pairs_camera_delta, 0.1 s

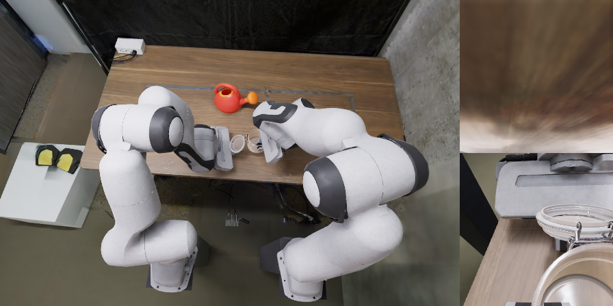R 122 -28 1071, -49 45 74, -14 -88 45, 6. L 28 -13 1170, 86 10 50, -11 -91 39, 9. Camera 1100, 0 -38 -92

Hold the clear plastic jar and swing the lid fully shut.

R: grip=-6 | L: position x=-13 y=-9 z=-25 rotation rx=+0.1 ry=+0.5 rz=+1.3 grip=-1
